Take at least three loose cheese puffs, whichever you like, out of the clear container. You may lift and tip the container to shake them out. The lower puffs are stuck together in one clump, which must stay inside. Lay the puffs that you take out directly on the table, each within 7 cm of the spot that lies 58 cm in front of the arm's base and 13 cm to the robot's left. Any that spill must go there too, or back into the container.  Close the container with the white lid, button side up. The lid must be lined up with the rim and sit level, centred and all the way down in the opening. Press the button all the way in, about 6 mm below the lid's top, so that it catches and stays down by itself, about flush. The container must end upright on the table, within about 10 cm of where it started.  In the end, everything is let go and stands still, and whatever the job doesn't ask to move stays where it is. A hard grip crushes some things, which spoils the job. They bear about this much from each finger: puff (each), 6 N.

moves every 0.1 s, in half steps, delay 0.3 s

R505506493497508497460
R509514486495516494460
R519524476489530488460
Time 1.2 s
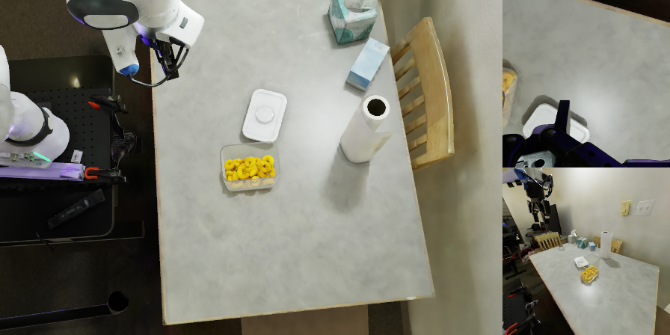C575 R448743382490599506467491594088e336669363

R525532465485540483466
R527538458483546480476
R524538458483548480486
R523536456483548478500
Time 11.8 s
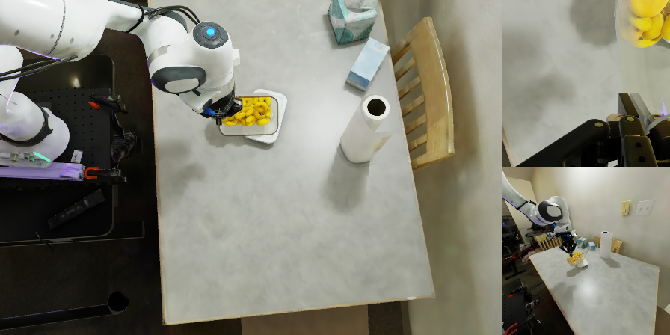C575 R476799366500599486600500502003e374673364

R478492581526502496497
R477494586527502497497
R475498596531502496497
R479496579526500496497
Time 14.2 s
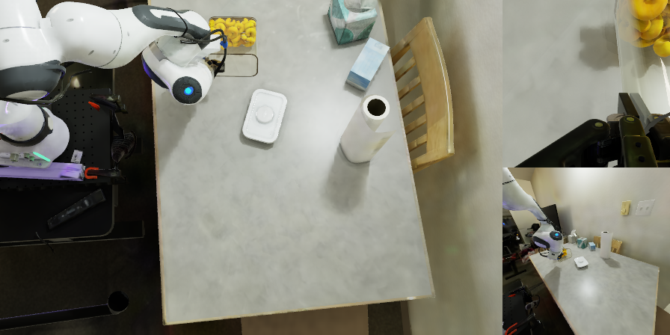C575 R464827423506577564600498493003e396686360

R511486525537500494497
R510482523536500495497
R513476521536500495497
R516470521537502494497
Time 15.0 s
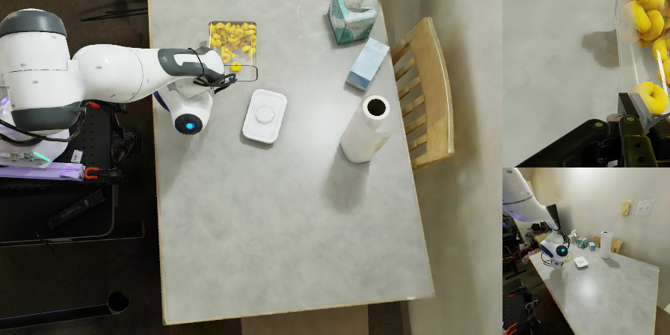C575 R464833422507562578600498493003e403694348

R514464525517502495497
R514464525514500495497
R512464526513500497497
R511464525513500497497
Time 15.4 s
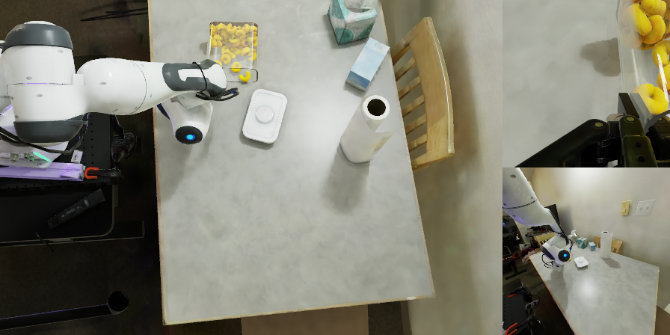C575 R465833422507557582600498493003e404696345

R510468520510502496497
R508478512509502498497
R503488503
R502494499
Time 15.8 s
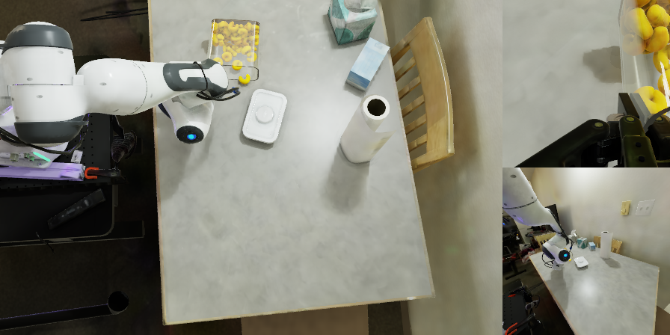C575 R466830425508553584600497493003e404697344

R499498498
hold
hold
hold
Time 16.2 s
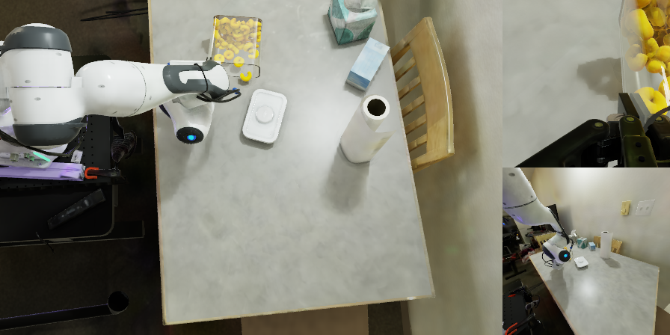C575 R466828425509551585600496492003e404696344

hold
hold
hold
R498504501
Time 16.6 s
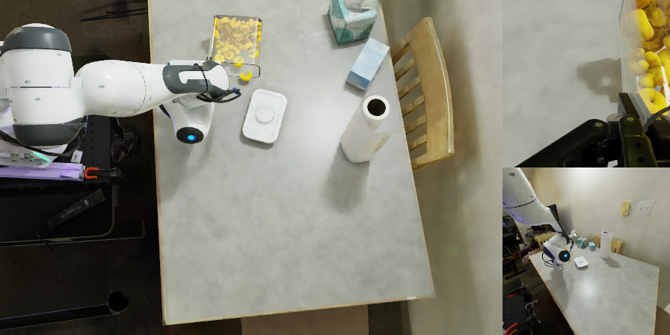C575 R466828425509551586600496492003e404697344

R498506504503498500497
R497508503
R497508503506498500497
R500510500507500499497
R503512497507500499497
R505512493507500499497
R506512492509500498497
R508510493510500499497
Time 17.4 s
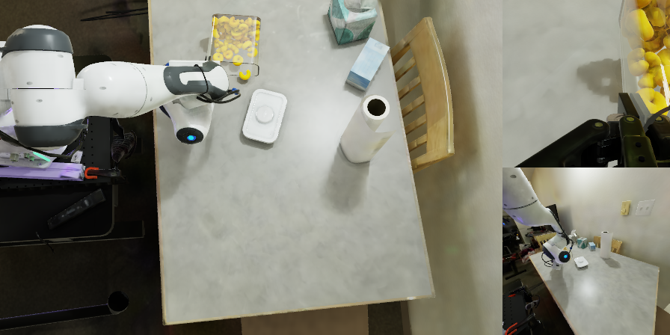C575 R465828426508550586600497493003e404697343

R508510493510500499497
R509510492510500499497
R508510493509500498497
R508508493509500498497
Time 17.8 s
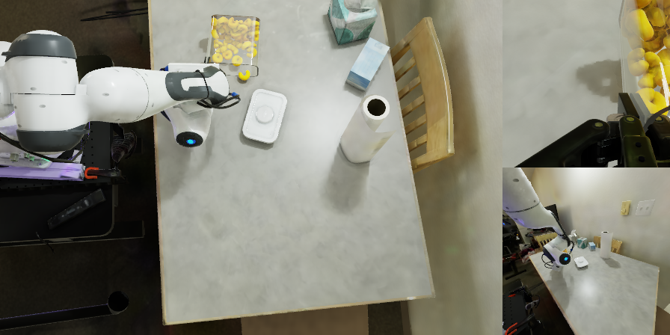C575 R465829426508546588600497492003e405699341

R505508493507500499497
R506506492507500499497
R506506492508500501497
R505506493510500499497
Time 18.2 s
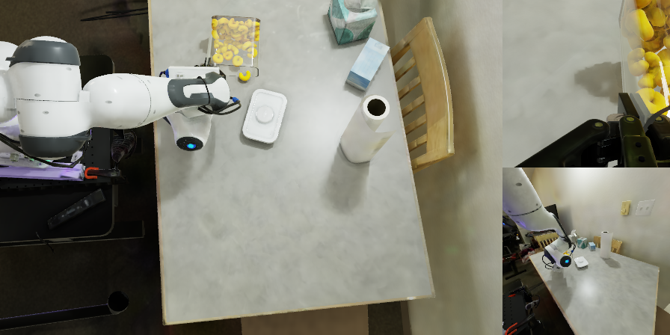C575 R465829426509543590600496492003e406701340

R505506493510500499497
R505508493509500498497
R505508493507500499497
R505506493507498499497
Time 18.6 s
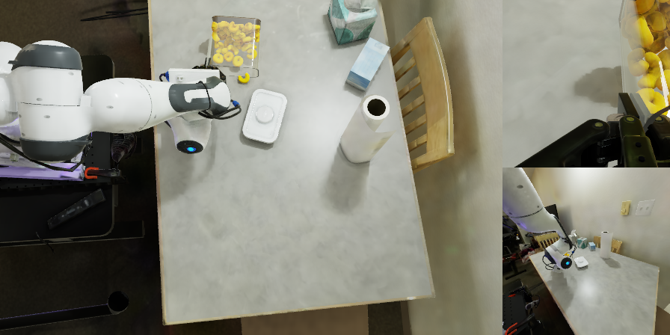C575 R466829425509540591600496491003e406702338

R505506493508498501497
R502506493510498499497
R501508492507498499497
R499508493507498499497
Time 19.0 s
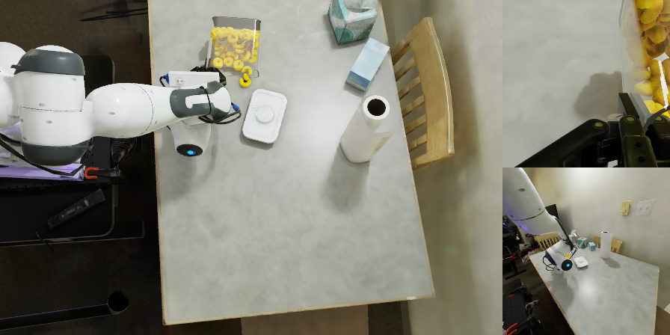C575 R466829425510537592600496491003e407704337

R498506494507498499497
R496506495506496500497
R496506495
R497504497
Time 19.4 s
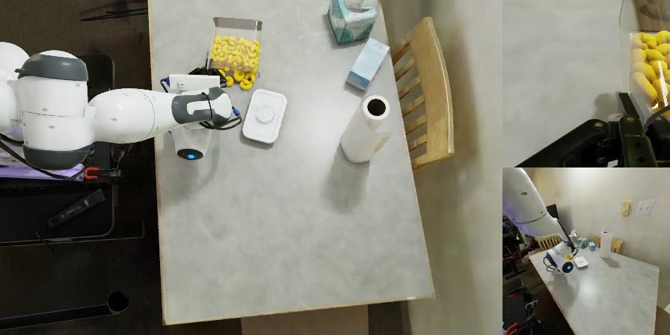C575 R466829425511533594599496490003e408705335

hold
hold
hold
hold
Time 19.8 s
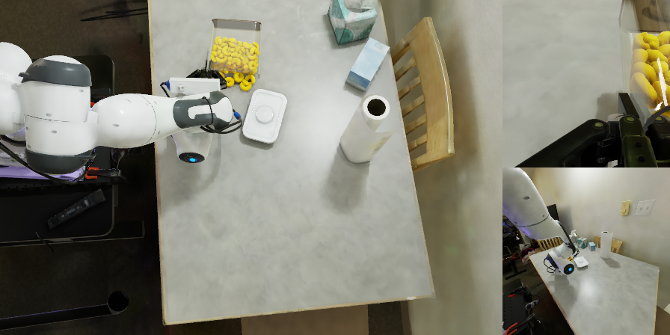C575 R466830424509532594600496491003e408707334

hold
hold
hold
hold
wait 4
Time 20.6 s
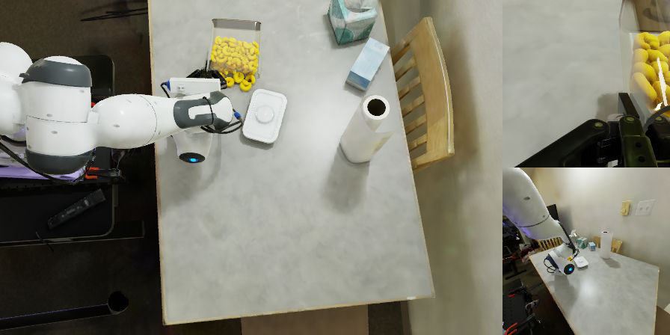C575 R466830424509532594600496492003e408707334

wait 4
R500500503494500500497
R501500504487500501497
R501502507477500501497
R501506513467500502497
R496506522457500503497
R494504529453500504497
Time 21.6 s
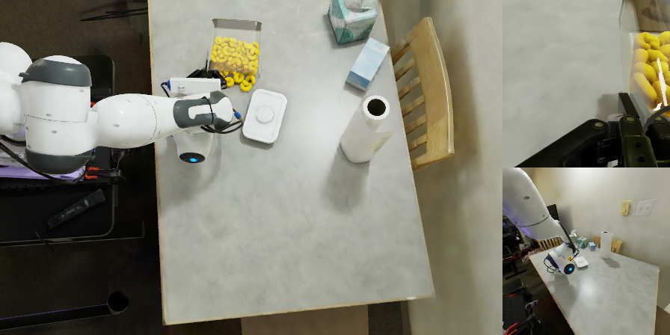C575 R466830424509533594600497492003e408706335

R492496536457500503497
R493490538462502502497
R495482537466504501497
R496478535469506501497
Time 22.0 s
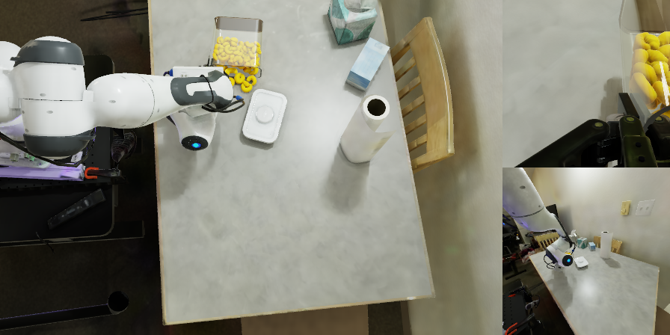C575 R467831428506550587600497494003e407700343

R496460538464506502497
R497446542459506502497
R497434540449504502497
R495428534442502500497
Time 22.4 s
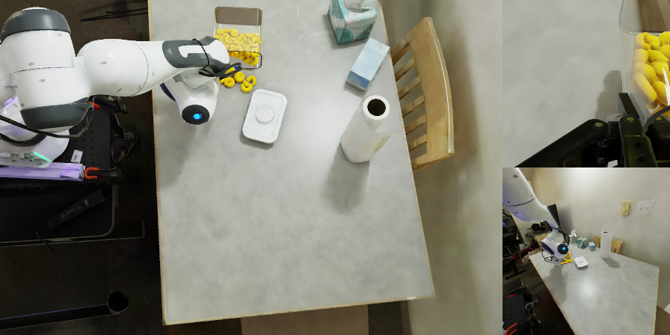C575 R468827435505561579600498495003e403693354

R496430522439504500497
R497434508439506497497
R502438493441506496497
R507440483442506495497
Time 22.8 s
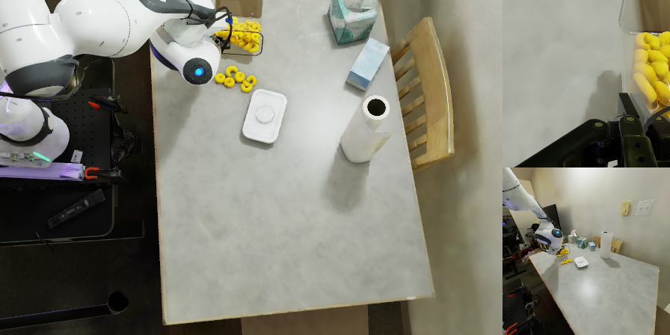C575 R467818443501578563600501497003e395685366

R508432458446506497497
R511422437451504498497
R517428419460502497497
R523440411469502498497
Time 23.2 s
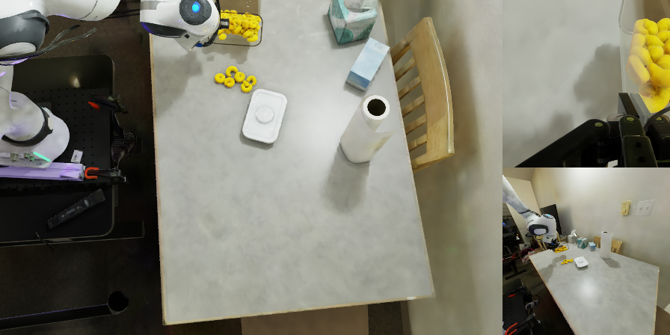C575 R467810442501594535600500496003e384678376

R520454411475500498497
R515472439482498497497
R515480441485496498497
R515486441483494496497
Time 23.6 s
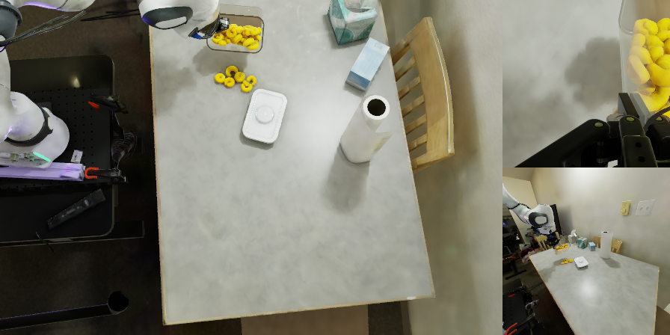C575 R468800427500599515600501495003e376675376

R517486429480494499497
R516488446485494498497
R518486442485494498497
R520486437483494496497
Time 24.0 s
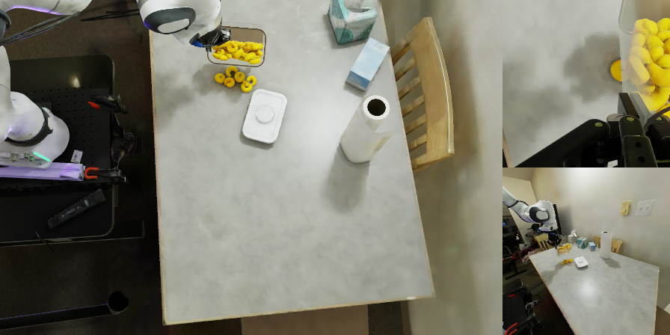C575 R469798415499600504600501496003e373673374

R519486425480492496497
R518490444486494496497
R518490442486492496497
R518492436485492498497
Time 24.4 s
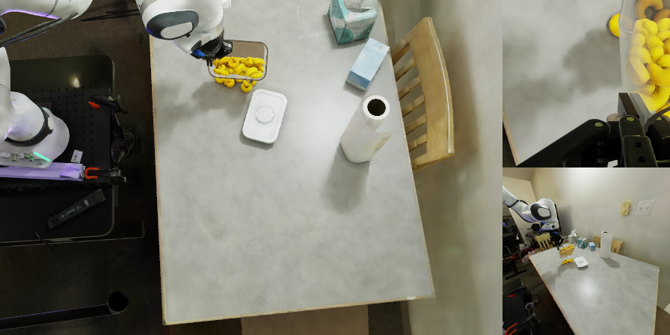C575 R470797404499600493600501498003e372673373

R519492425482492497497
R516494443486492496497
R518494442485492498497
R517496437483490496497
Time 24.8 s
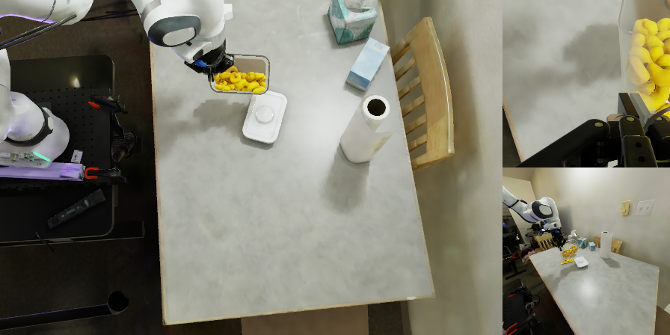C575 R471796393499599485600501499003e372673372

R518496426482490497497
R516496446486492496497
R515500441486492496497
R515502439485490498497
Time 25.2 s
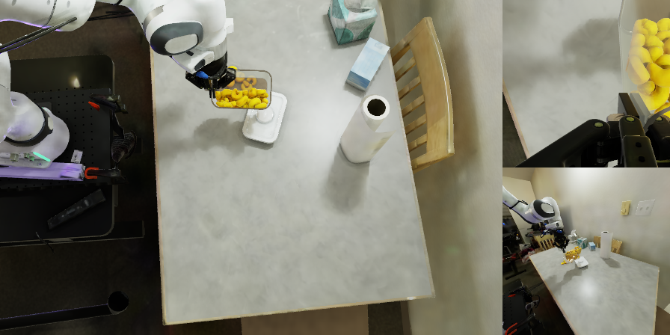C575 R472795381499597474600501501003e372673371

R515504429482490497497
R513506446486492499497
R514510443486492499497
R515512439485490498497
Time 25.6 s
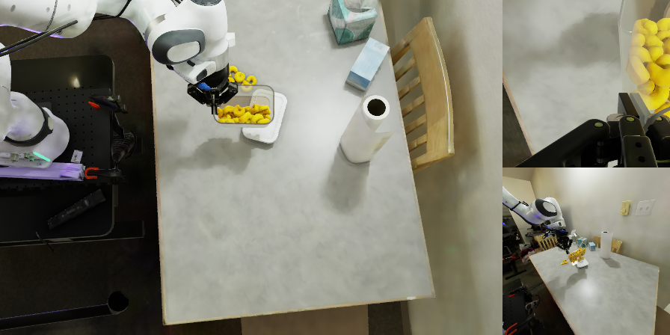C575 R474794367501593463600500503003e372673370

R517516429483490499497
R516520449489492499497
R518522447489492499497
R521522442489490499497
